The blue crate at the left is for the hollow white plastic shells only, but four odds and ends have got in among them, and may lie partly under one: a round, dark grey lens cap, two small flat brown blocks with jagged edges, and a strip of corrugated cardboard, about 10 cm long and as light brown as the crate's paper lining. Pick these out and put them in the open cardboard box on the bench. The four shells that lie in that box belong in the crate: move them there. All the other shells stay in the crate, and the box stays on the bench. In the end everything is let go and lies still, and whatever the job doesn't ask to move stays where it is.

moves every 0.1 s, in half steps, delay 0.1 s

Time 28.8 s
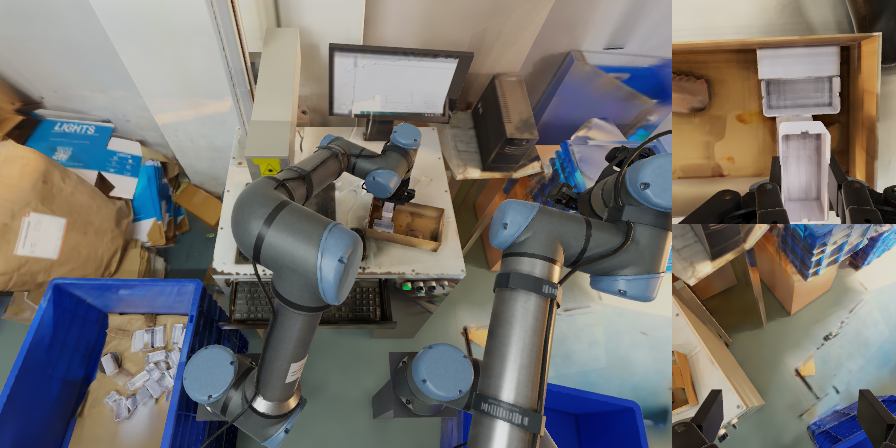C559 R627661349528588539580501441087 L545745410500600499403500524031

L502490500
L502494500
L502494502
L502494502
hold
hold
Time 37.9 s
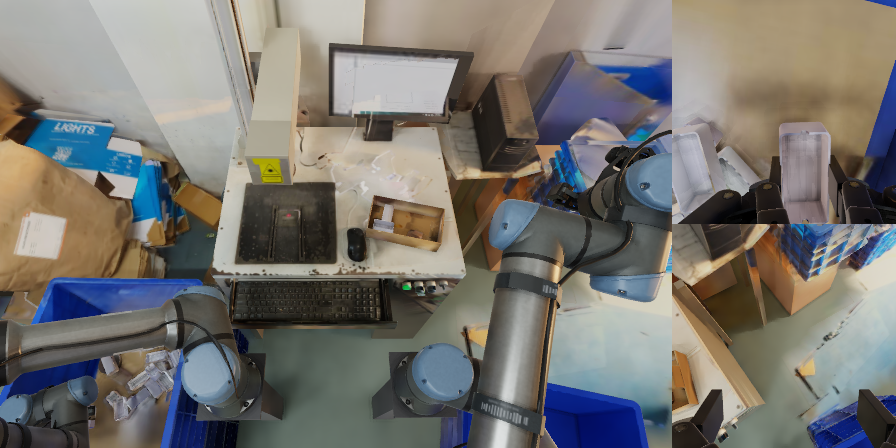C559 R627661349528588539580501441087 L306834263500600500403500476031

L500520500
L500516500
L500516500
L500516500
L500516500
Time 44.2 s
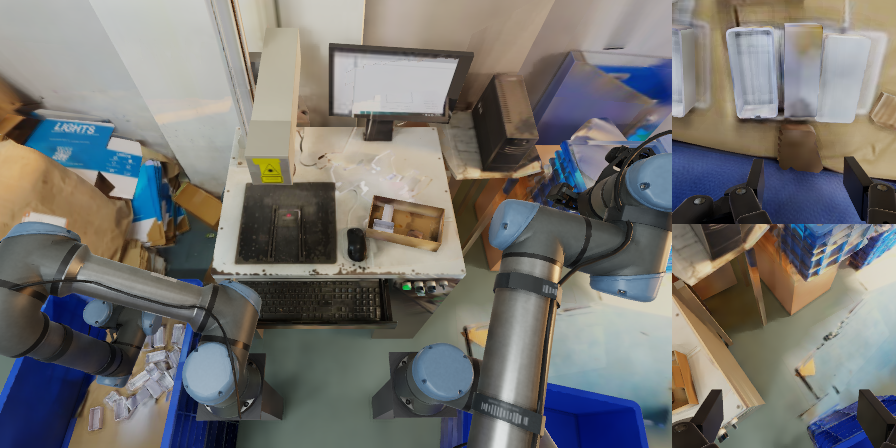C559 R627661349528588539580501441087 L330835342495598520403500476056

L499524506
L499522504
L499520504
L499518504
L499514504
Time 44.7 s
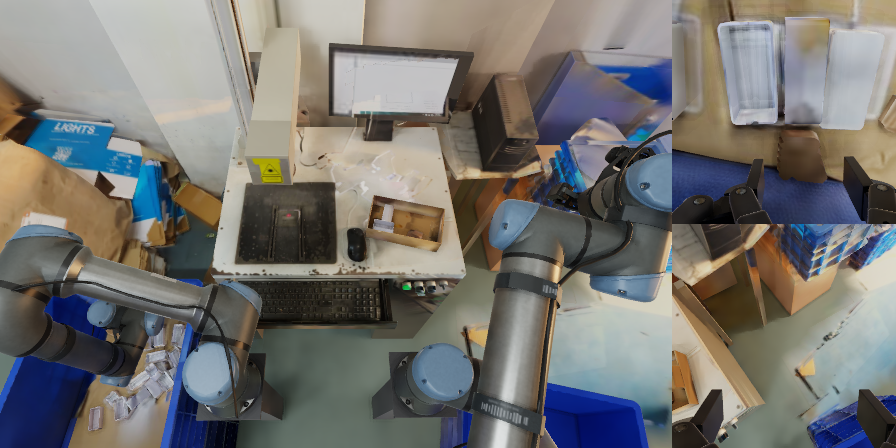C559 R627661349528588539580501441087 L330840343495598520403500476056

L500512502
L500512502
L498512502
L500512502
L500510502
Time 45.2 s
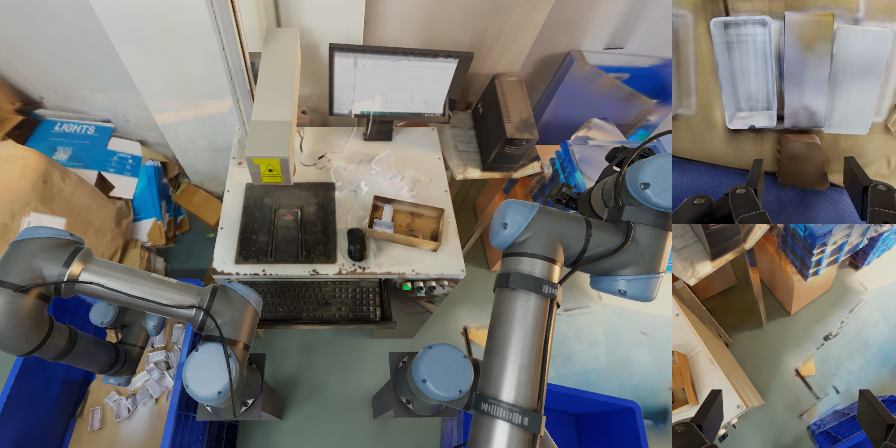C559 R627661349528588539580501441087 L329843344495598520403500476056

L500510502
L500510502
L500508502
L500508502
L500506500
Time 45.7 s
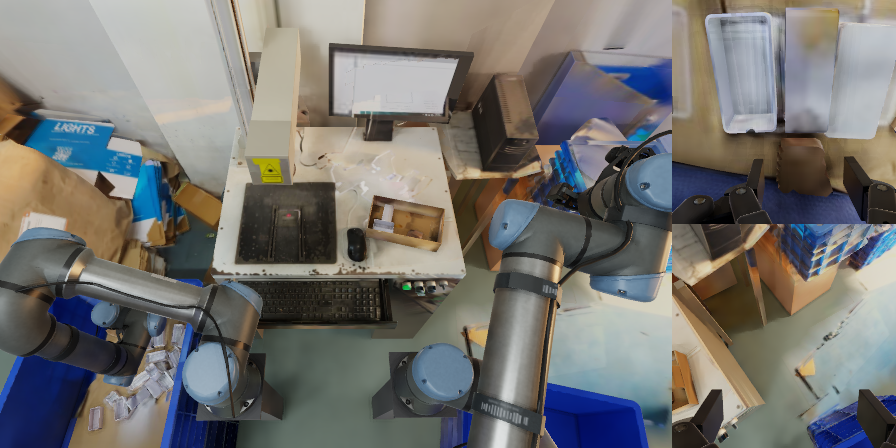C559 R627661349528588539580501441087 L329844344495598520403500476056

L500506500
L500506500
L500506502
L500508502
L500506502
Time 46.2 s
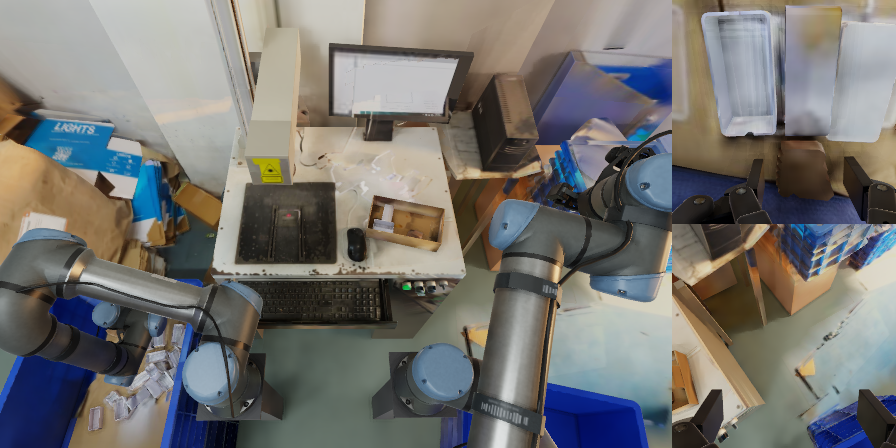C559 R627661349528588539580501441087 L329846345495598520403500476056

L500506500
L500506500
L498506500
L498506500
hold
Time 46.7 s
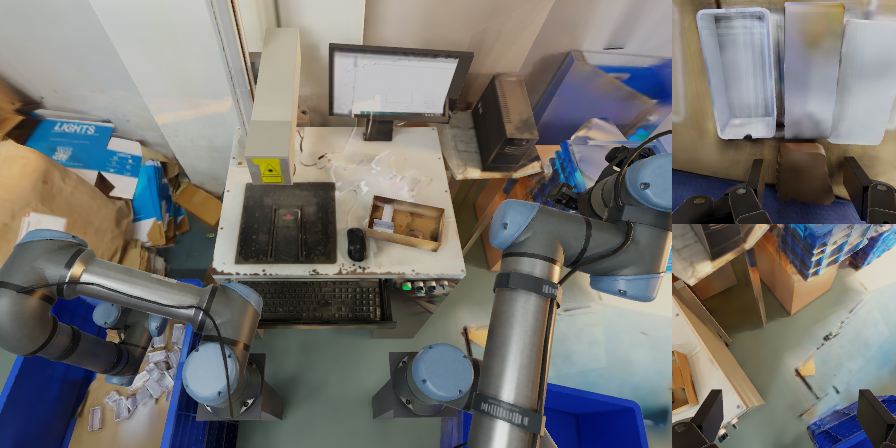C559 R627661349528588539580501441087 L329847345495598520403500476056

hold
hold
hold
L500500500500500500468
L500500500500500500468
L500500500500500500469
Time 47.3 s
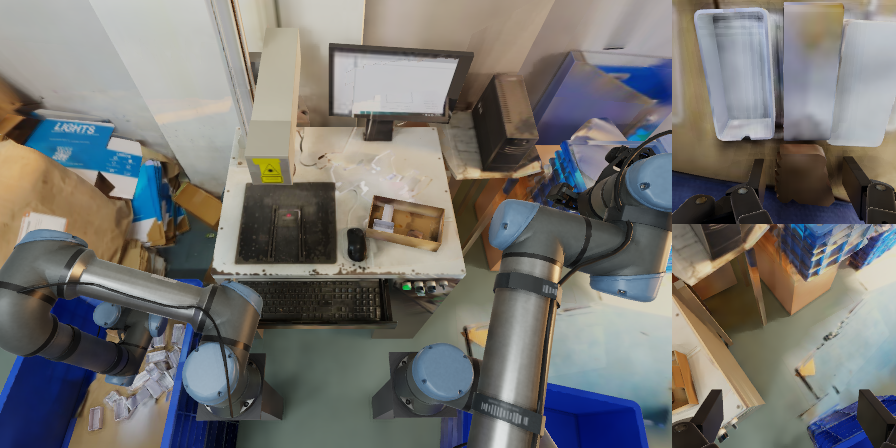C559 R627661349528588539580501441087 L329847345495598520403500476047

L500500502500500500484
L500498502500500500484
L502498500500500500484
L503488496
L501476494
L499466494
L499466494
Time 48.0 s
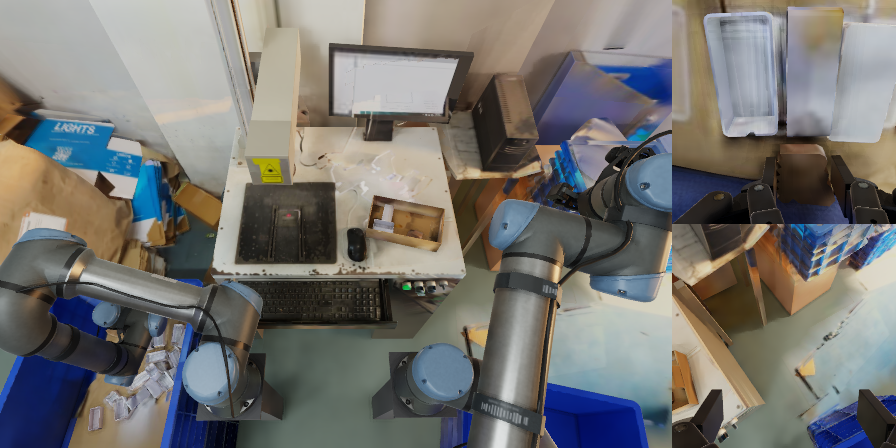C559 R627661349528588539580501441087 L330844344495598520403500476040

L499466494
L499466494
L499466494
L499466494
L499466494
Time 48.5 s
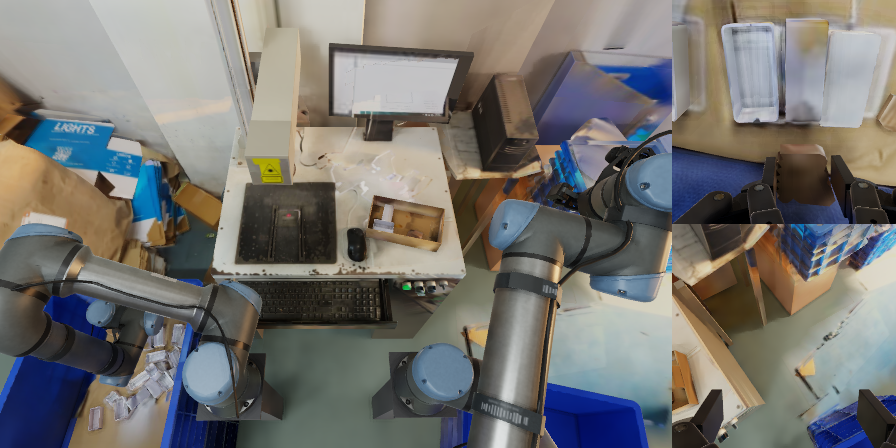C559 R627661349528588539580501441087 L330836343495598520403500476040

L499466494
L501480496
L500490500
L500498502
hold
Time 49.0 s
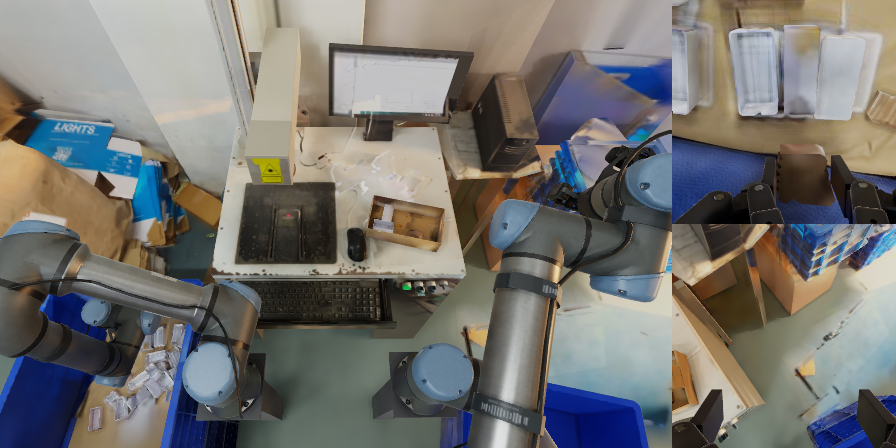C559 R627661349528588539580501441087 L330832342495598520403500476040

L498492502
L498472502500502500490
L495444503498504500490
L495414503496504499490
L499390504492504498490
L510370502492504498490
L524354501490506498490
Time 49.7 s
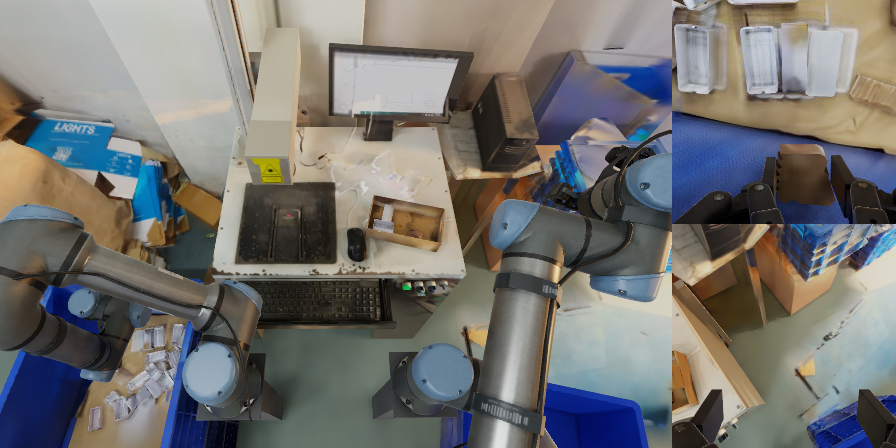C559 R627661349528588539580501441087 L330813342497599516402500479040

L540348496490506500490
L555346493490508500490
L568352487490506500490
L579360483490506498490
L588374479490506498490
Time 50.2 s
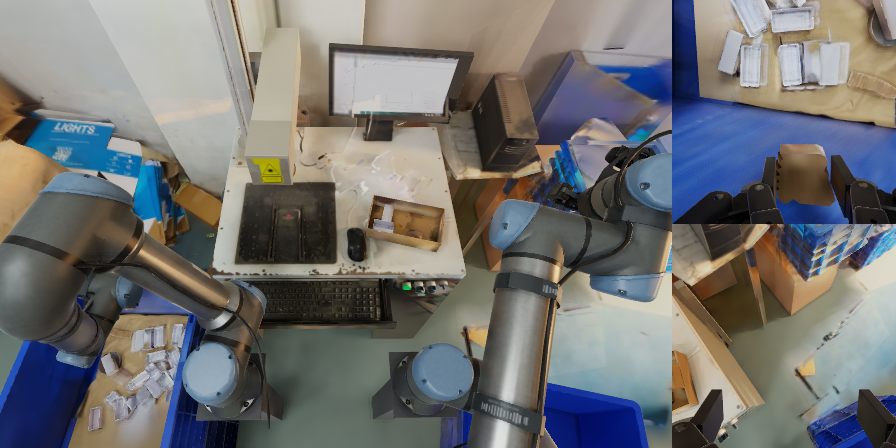C559 R627661349528588539580501441087 L344779340499600508401500483040

L593390476490508498490
L593408476490506500490
L584426476492506500490
L572444478494504501490
L555462483
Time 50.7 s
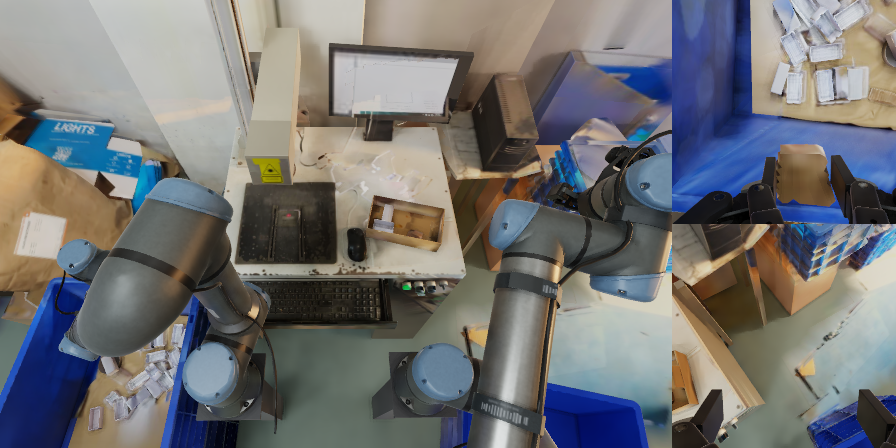C559 R627661349528588539580501441087 L362759335500600502401500488039

L535478489496502499490
L515492495
L504498499
hold
hold
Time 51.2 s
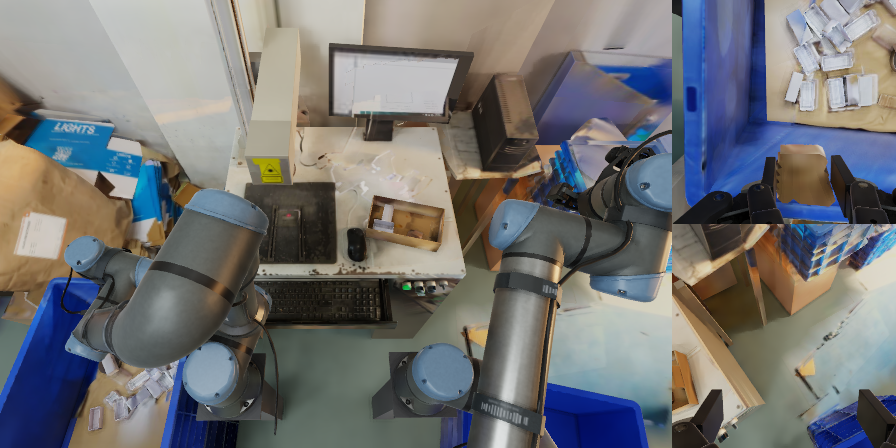C559 R627661349528588539580501441087 L368755334500600500401500489039

hold
L501498504
L511496515500502500490
L527494530500506500490
L544492544500508500490
L560488557500512500490
L576486567500514500490
L593482572502516500490
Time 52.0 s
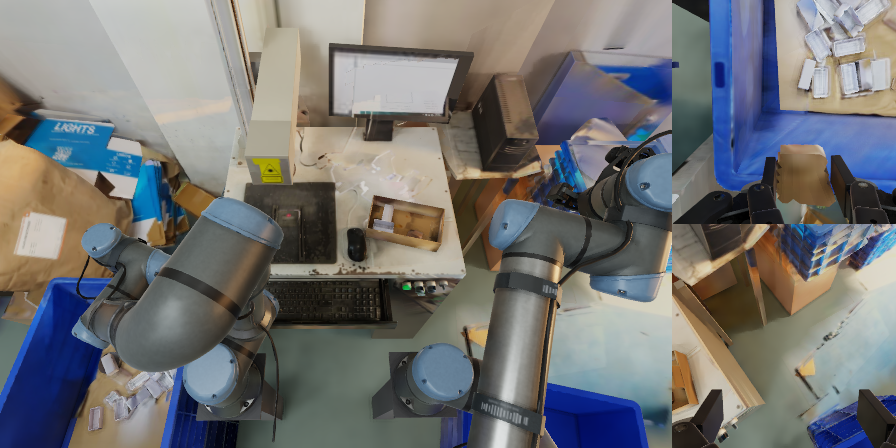C559 R627661349528588539580501441087 L377754342500600499400500495039

L611482574502518500490
L628478571500520500490
L644478564500522500490
L654476554500522500490
L665476540500522500490
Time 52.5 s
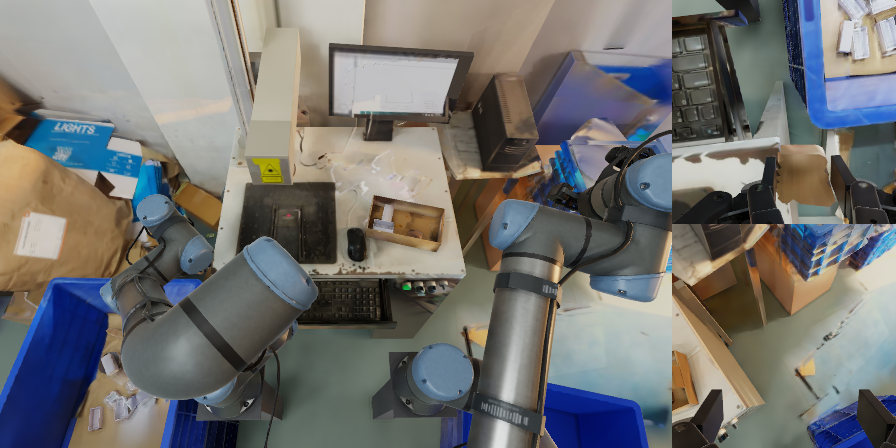C559 R627661349528588539580501441087 L408749359500600500401500512039

L672476525500524500490
L676474507500524500490
L675474491500524500490
L673474474500524500490
L666476456500524500490
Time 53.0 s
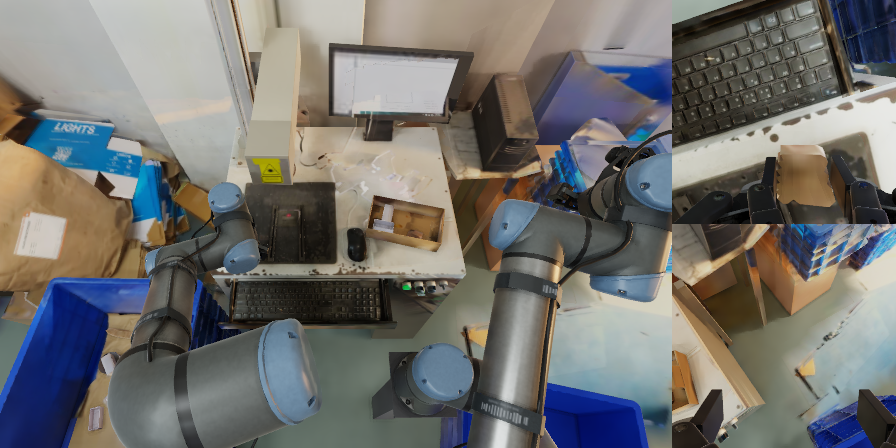C559 R627661349528588539580501441087 L449743360500600500405500531039

L655476442500524500490
L643476431500522500490
L628478424502520500490
L612480421502518500490
L596482422500518500490
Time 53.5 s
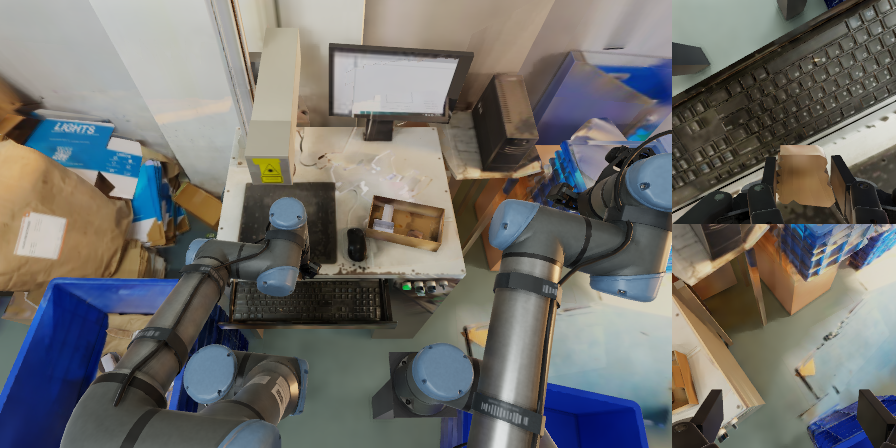C559 R627661349528588539580501441087 L481738345500600500412500547039

L579484424500516500490
L563486431500514500490
L548488443500510500490
L534492456500508500490
L520494473
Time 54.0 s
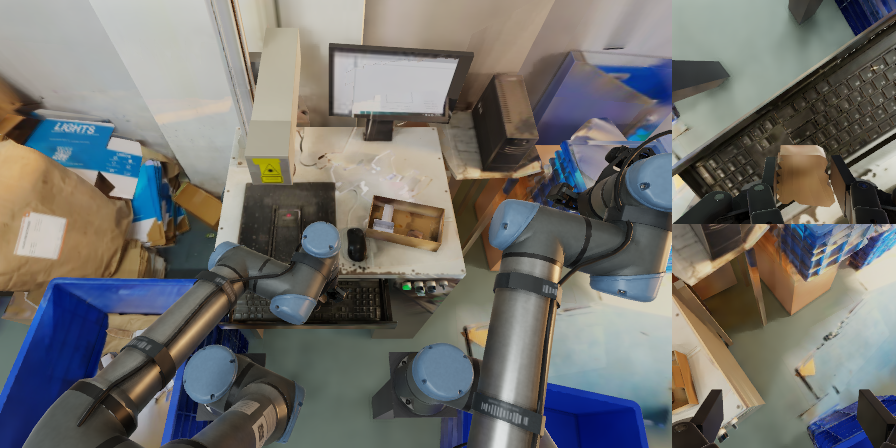C559 R627661349528588539580501441087 L495735330500600500417500556039

L509498487
hold
hold
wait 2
L504496509
L522486533502496500490
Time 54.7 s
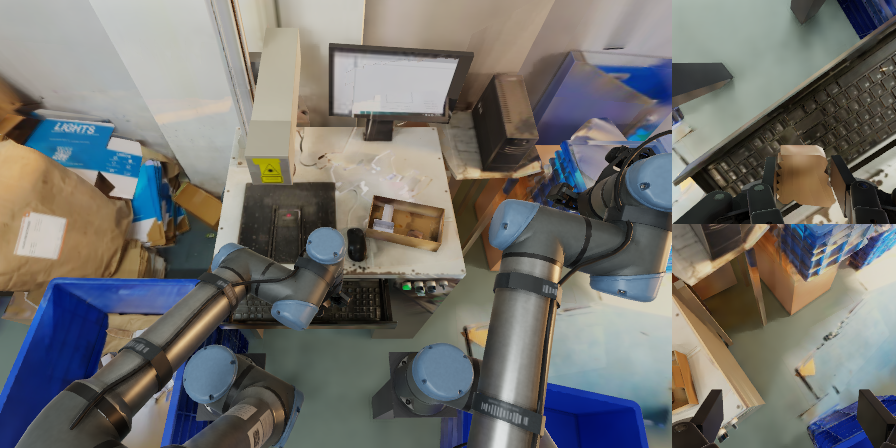C559 R627661349528588539580501441087 L496735329500600500417500556039

L547472571504492499490
L574462605507486497490
L599460635509484494490
L622466653509480494490
L642482666510478492490
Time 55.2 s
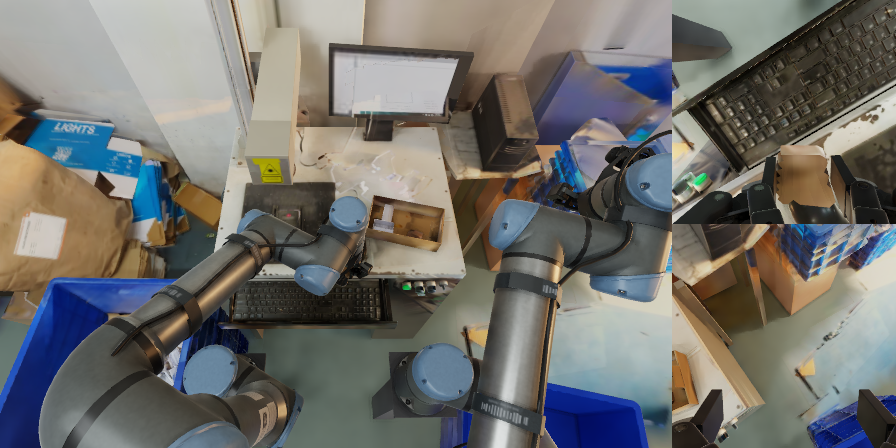C559 R627661349528588539580501441087 L514727353502600506412499548039

L655500670510476492490
L664520666510478490490
L664536654510478490490
L658552636508480489490
L644560615508482491490
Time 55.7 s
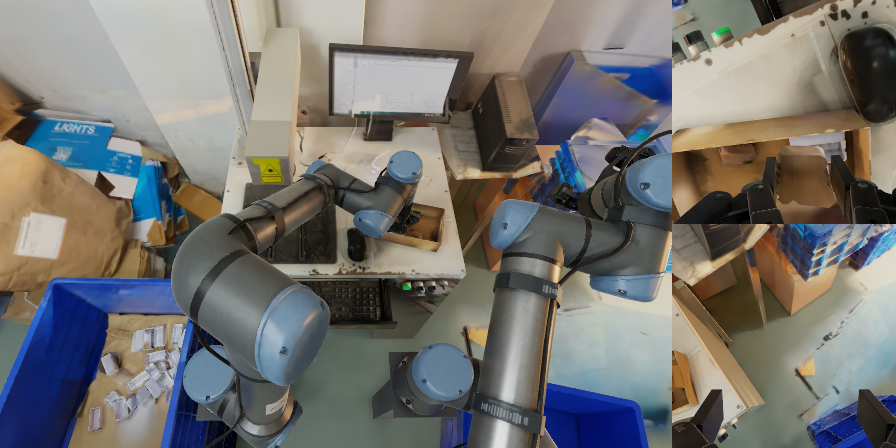C559 R627661349528588539580501441087 L551732390508599515405503531039

L622562590506484493490
L593552564503488495490
L557536538501492496490
L525516515
L507504504
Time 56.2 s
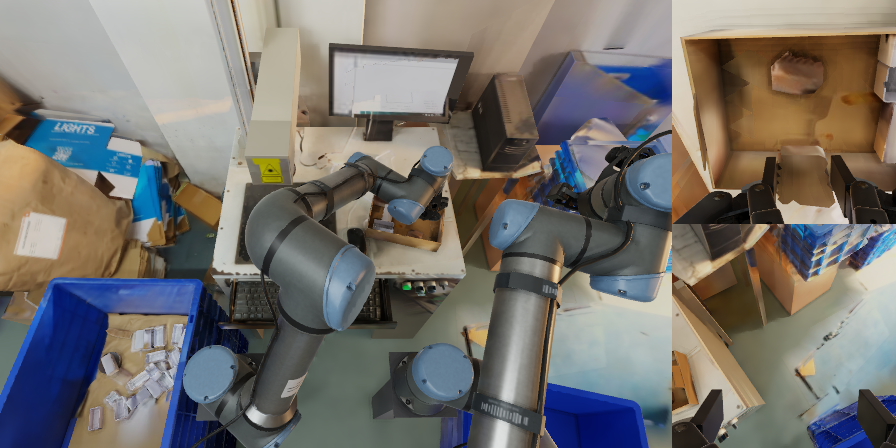C559 R627661349528588539580501441087 L570742404511598518403507523039

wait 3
L500512500
L500524500
L500532500
L500532500
L500530500
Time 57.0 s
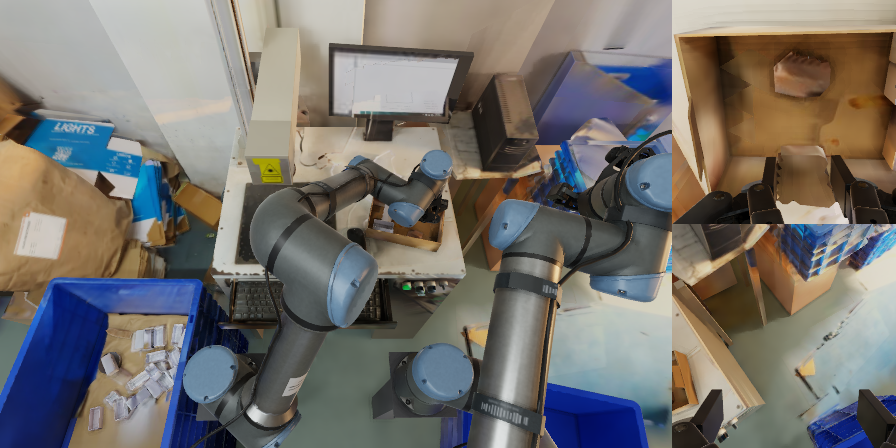C559 R627661349528588539580501441087 L570746404511598518403507523039

L500528500
L500522500
L498520498
L498520498
L498520498
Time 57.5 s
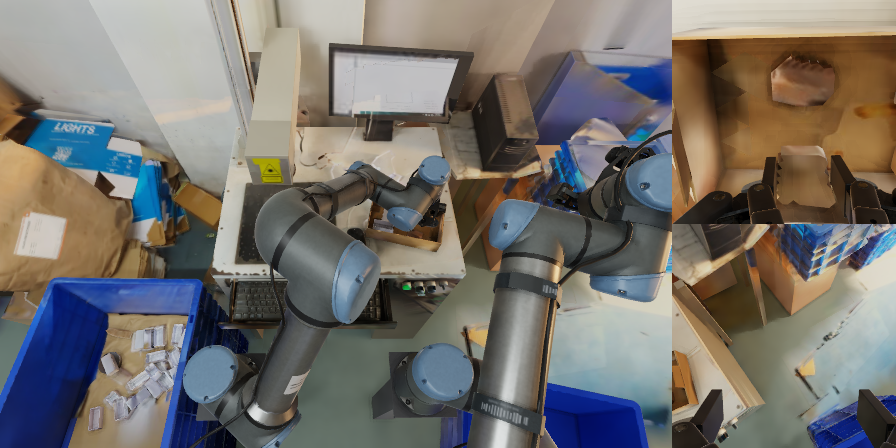C559 R627661349528588539580501441087 L570751404511598518403507523039

L500518500
L500516500
L500514500
L500514500
L498512500
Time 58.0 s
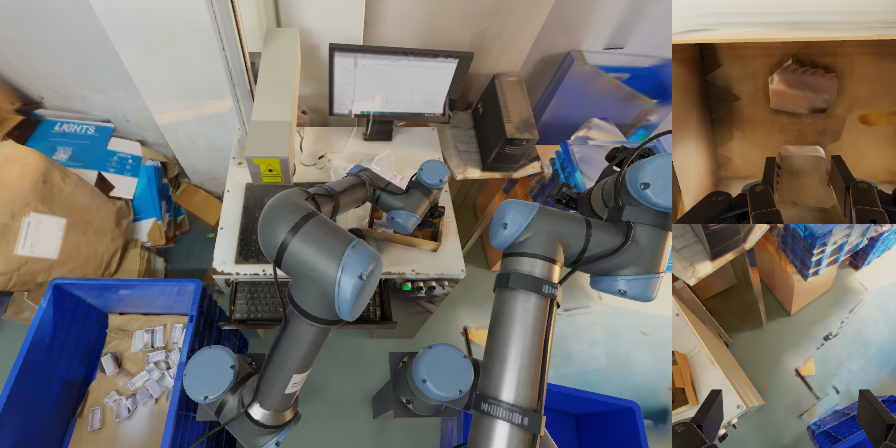C559 R627661349528588539580501441087 L570754404511598518403507523039

L498512500
L498510498
L500510500
L500508500
L500508500
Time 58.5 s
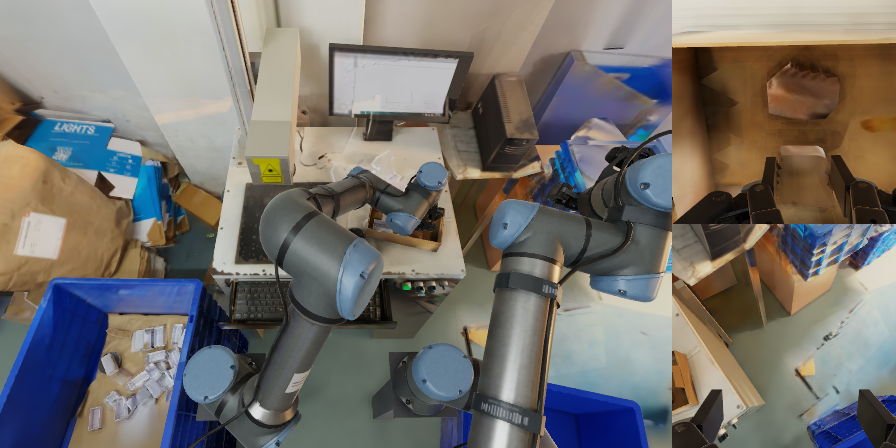C559 R627661349528588539580501441087 L570756404511598518403507523039

L500506500
L500508500
L498508500
L498508500
L498508500
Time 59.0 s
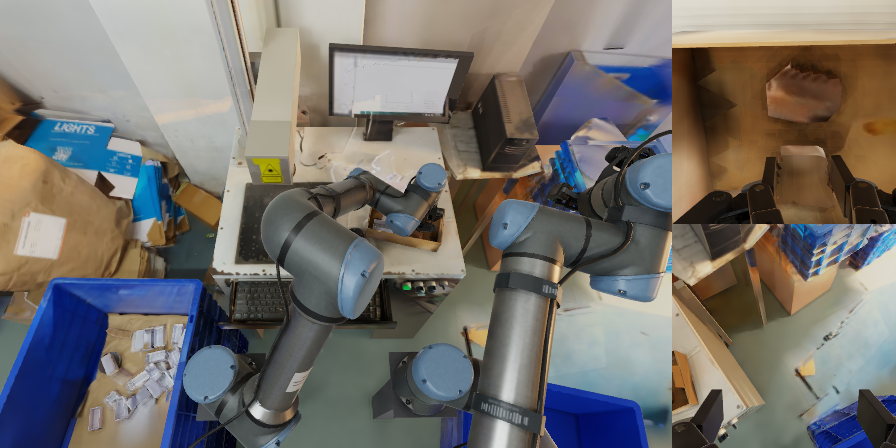C559 R627661349528588539580501441087 L570757404511598518403507523039

L500508500
L500508500
L500508500
L500506500
L498504500
